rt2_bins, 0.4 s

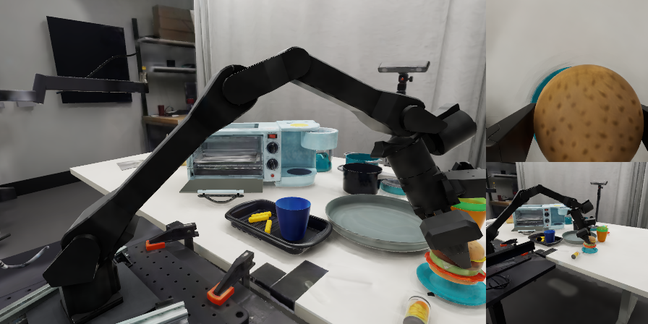R 446 -343 72, 20 -45 -87, -92 -40 0, 64. Camera -71 -389 332, 67 69 -26, 71 -70 -3

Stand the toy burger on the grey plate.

0 133 134 144 128 128 145 87
